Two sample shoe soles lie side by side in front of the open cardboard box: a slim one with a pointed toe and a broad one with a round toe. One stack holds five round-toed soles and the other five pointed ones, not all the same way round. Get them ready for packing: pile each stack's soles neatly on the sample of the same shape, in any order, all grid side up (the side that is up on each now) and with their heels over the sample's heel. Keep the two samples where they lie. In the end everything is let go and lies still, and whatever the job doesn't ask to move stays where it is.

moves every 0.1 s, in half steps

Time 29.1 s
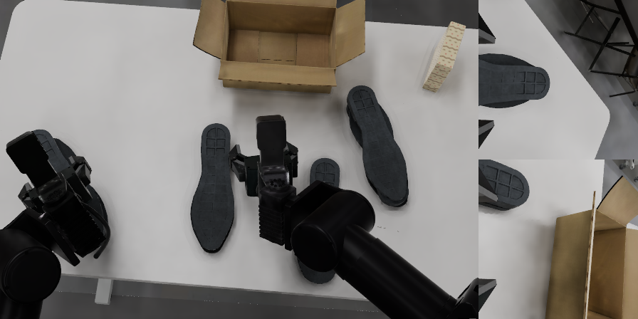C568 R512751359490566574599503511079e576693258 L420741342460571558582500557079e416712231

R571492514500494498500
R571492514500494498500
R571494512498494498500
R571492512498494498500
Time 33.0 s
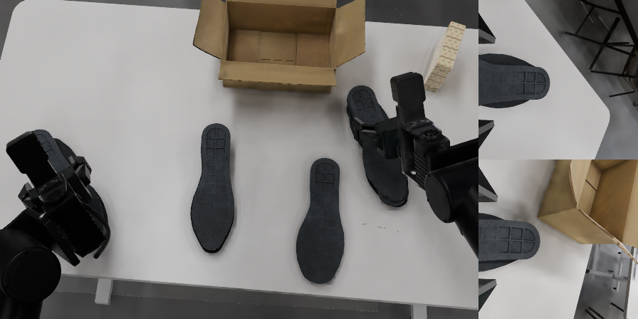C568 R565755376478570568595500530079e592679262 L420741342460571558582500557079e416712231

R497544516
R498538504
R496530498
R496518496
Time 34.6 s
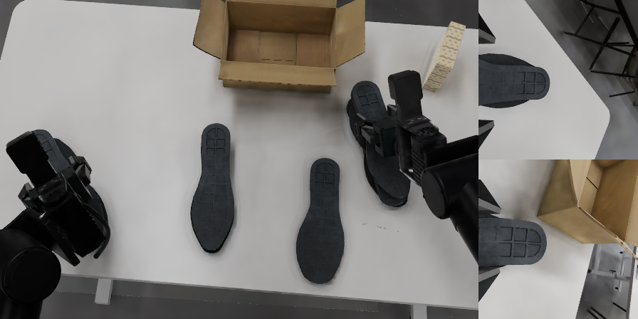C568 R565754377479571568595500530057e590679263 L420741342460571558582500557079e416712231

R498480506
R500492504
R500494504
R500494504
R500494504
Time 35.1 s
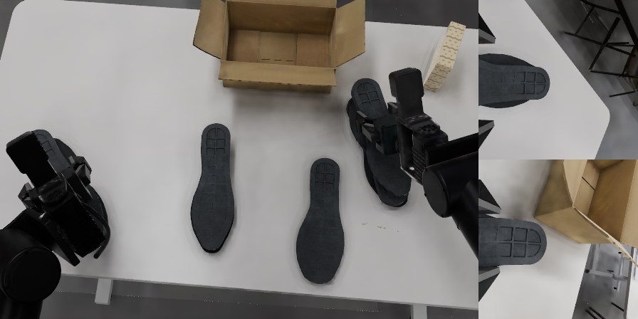C568 R565753377479570568595500530057e591678263 L420741342460571558582500557079e416712231

R500494502
R500496502
hold
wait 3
R485498485
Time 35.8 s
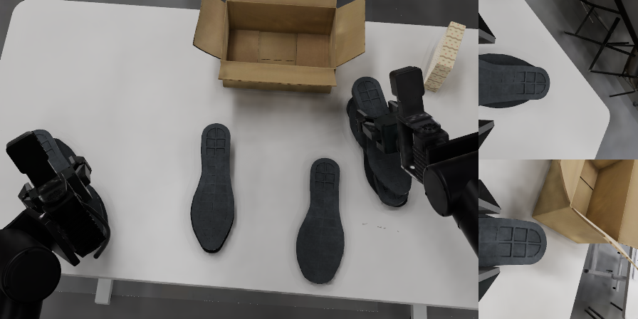C568 R565752377479570568595500530057e591678262 L420741342460571558582500557079e416712231

R472498472
R452500467500502502490
R442500469502504502490
R430498474502504502490
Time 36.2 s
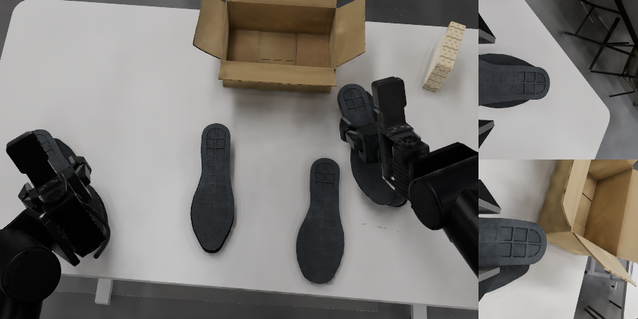C568 R556751372481569570596500527057e593680259 L420741342460571558582500557079e416712231

R431502478502506502490
R429500480502506502490
R427500480502504502490
R429500482502504502490
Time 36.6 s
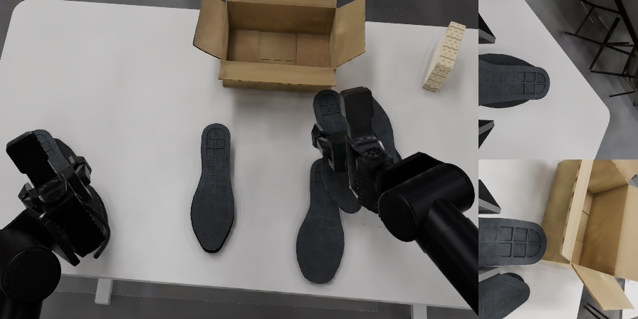C568 R545751369484568571597499523057e591684258 L420741342460571558582500557079e416712231

R427500482502506502490
R427498480504506502490e467532492
R427498480504506504490e465532492
R429502480502506504490
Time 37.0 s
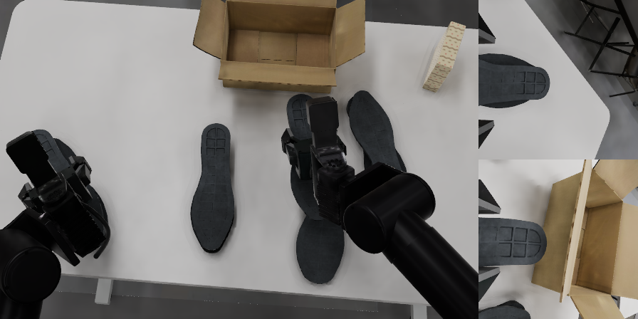C568 R530750366487566574598499517057e584690257 L420741342460571558582500557079e416712231

R429500480502506502490
R427498480502506502490
R427500480502504502490
R429500480502504502490
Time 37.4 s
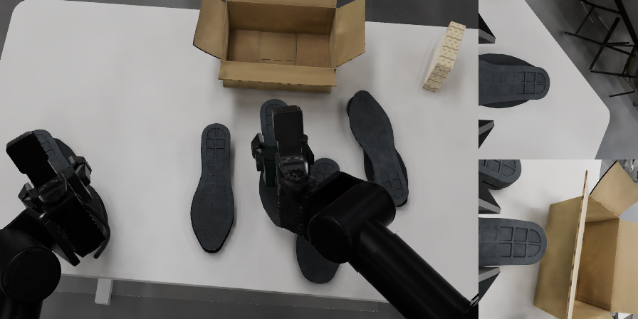C568 R516749363491564576599500513057e576693258 L420741342460571558582500557079e416712231

R429500480502506502490
R429500480502506500490
R429500480502506500490
R429502480504506502490
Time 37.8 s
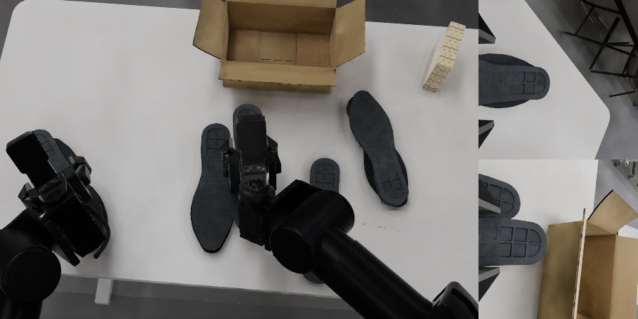C568 R503748360494562578600500507057e567696258 L420741342460571558582500557079e416712231

R431504480504506502490
R457506485
R463510488
R467514492502504498490
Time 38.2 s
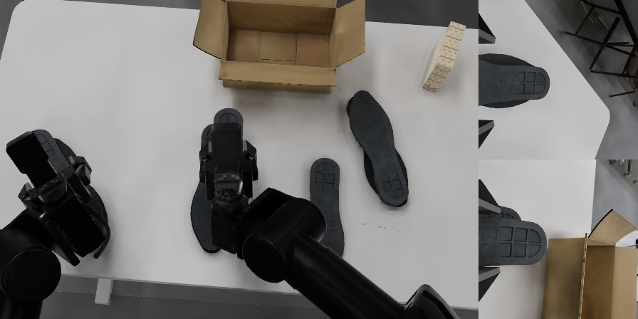C568 R494749358496561579600500505057e560698258 L420741342460571558582500557079e416712231

R457516487
R473514490e485494509
R490518495e495492510
R496516500
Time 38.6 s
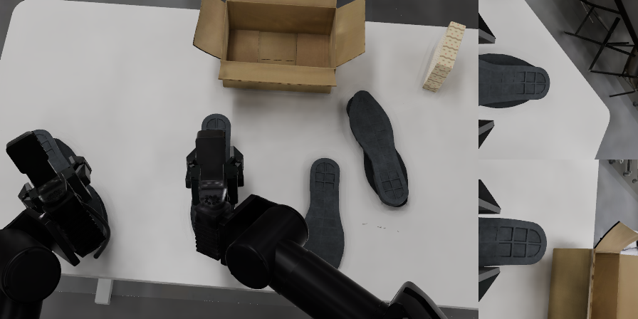C568 R490752356497561579600500504057e556698259 L420741342460571558582500557079e416712231

R496520496
R492516496
R496514496
R496514496
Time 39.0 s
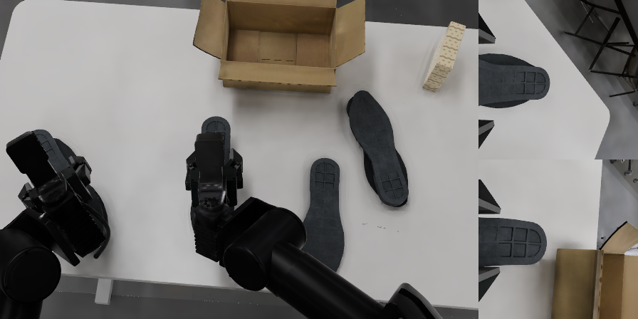C568 R489755356497561579600500504057e555698259 L420741342460571558582500557079e416712231

R496516496
R496518496e496494508
R498512496e501492510
hold
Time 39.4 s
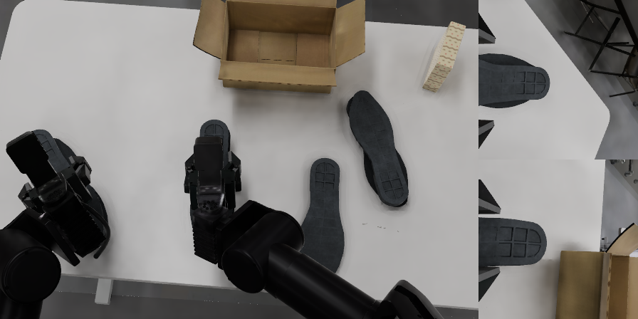C568 R489757356497561579600500504057e554697259 L420741342460571558582500557079e416712231

R502502500500502500524
R500502500500502500524
R500502498500500500520
R500502498500500500506
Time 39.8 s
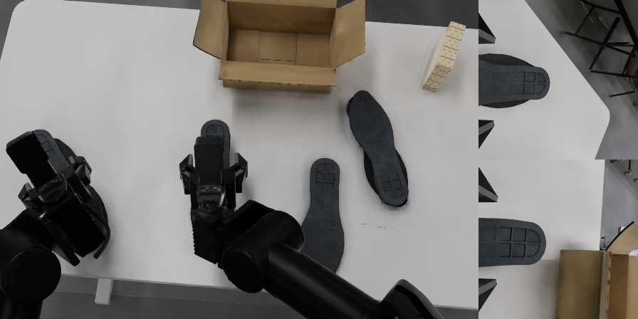C568 R489757356497561579600500503079e555697259 L420741342460571558582500557079e416712231

hold
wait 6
R504470498
R510440497
R532440498500498502500
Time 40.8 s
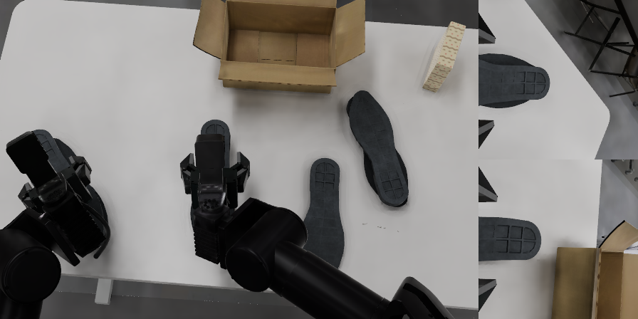C568 R491751355497561579600500504079e559696259 L420741342460571558582500557079e416712231

R552460497500496502500
R568486492498496500500
R566492490498494500500
R568498490
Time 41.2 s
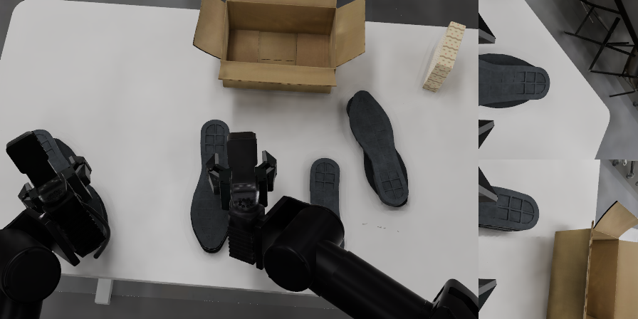C568 R503748353495562578600500507079e572695257 L420741342460571558582500557079e416712231

R568500490498496500500
R565502486496494500500
R567500488496496500500
R567500488498496500500
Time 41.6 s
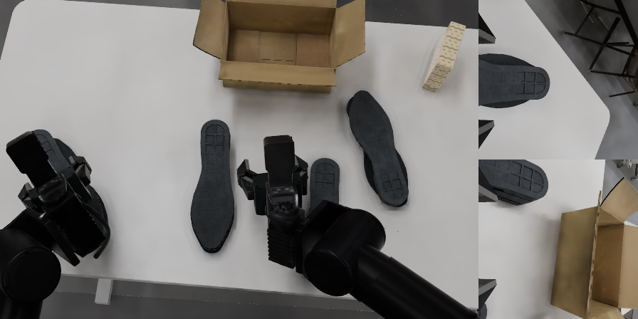C568 R516749350492564577599500510079e584693254 L420741342460571558582500557079e416712231

R567500488498496500500
R567502486496496498500
R567500488496496498500
R567500488498494500500
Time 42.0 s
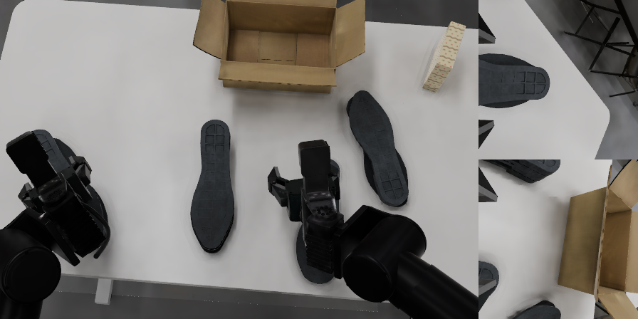C568 R529750347490566575599500514079e595689249 L420741342460571558582500557079e416712231

R570498490
R570498490498496500500
R565500488496496498500
R569500488496496498500
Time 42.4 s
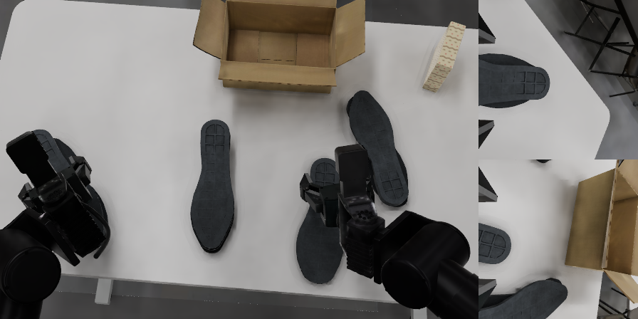C568 R543750345487567573599500517079e603685244 L420741342460571558582500557079e416712231

R568498490e534482468
R570498490498496500500e532484466
R565502486
R571500488498496498500
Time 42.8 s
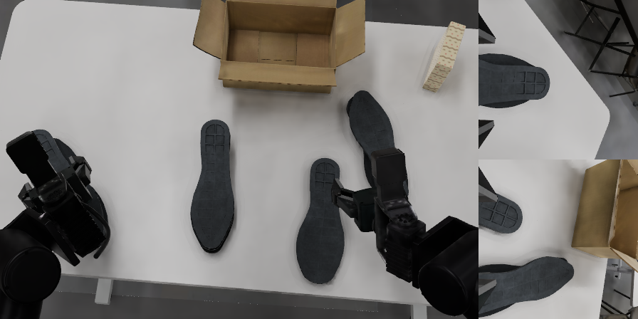C568 R556751342485568571598501520079e610681238 L420741342460571558582500557079e416712231

R565500488
R544498493498498498500
R534498496
R536498496498496500500
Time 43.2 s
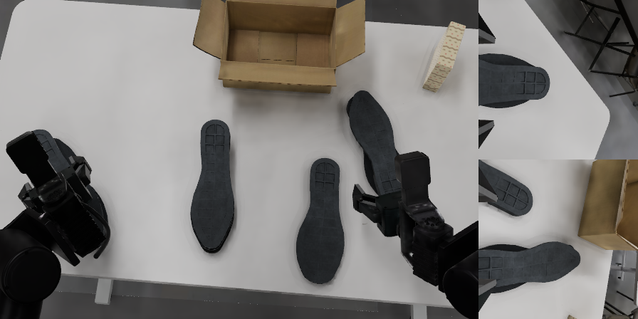C568 R564751340483570570597501523079e614677235 L420741342460571558582500557079e416712231

R542498496
R534498498
R524498499
R520500497
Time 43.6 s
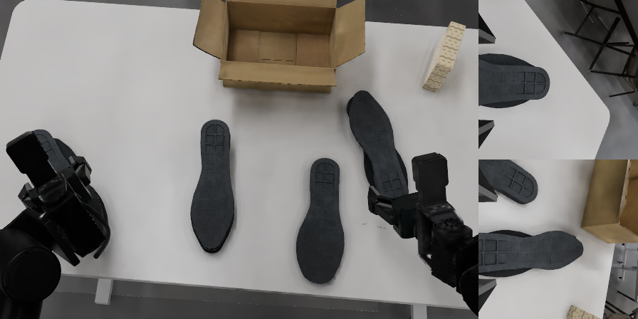C568 R570751340483570569597500523079e616675233 L420741342460571558582500557079e416712231

R518498497500498500500
R518498499
R518498499
R518498499
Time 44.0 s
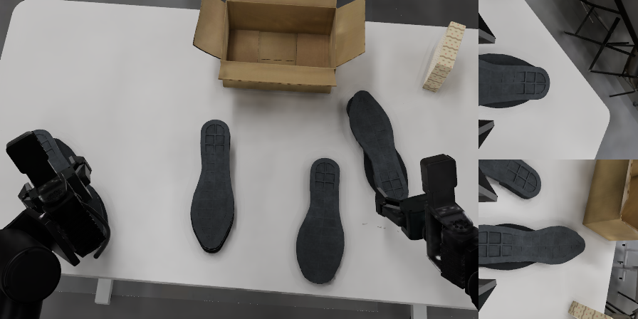C568 R573751339482570569597501524079e617674232 L420741342460571558582500557079e416712231

R512498499498500500500
R508500500
R502496502
R502496502
